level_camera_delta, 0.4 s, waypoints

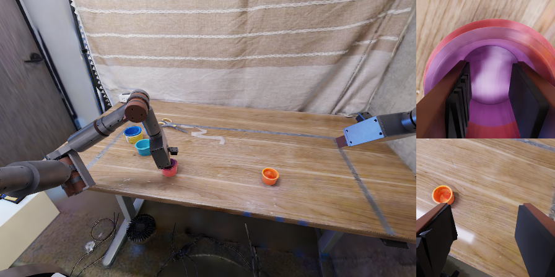R 374 311 422, -14 77 63, 98 0 21, 42. L -153 524 553, 17 98 5, 25 0 -97, 26. Base. Head 20 35. Camera 558, 0 58 81, 100 0 0

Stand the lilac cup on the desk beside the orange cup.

R500500500500500500499 L499491499500500500541 B500500500 E500499
